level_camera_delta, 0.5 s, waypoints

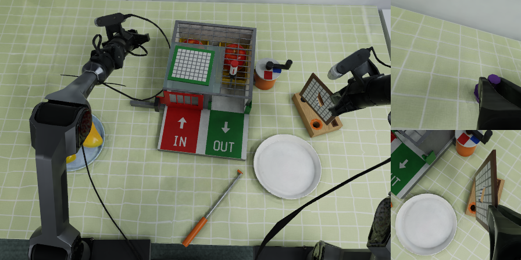R 333 656 354, -21 91 37, 83 -4 56, 4. L -198 797 655, 12 56 82, 97 -24 2, 14. Camera 850, 0 92 38, 100 0 0

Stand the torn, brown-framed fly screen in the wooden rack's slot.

R550506524495527508496 L507489498513516521486
